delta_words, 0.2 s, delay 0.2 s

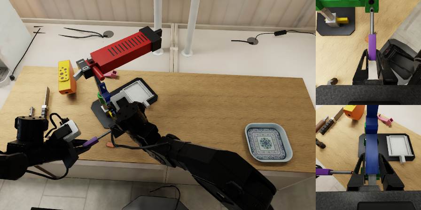R -127 587 337, -54 47 70, 80 2 60, 24. L -223 625 241, 55 72 43, 59 3 -81, 14. Camera 774, 0 85 53, 100 0 0

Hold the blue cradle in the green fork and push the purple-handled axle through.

R left 1 near 1 tipaway 0 close 10 L right 1 up 1 ccw 1 close 14
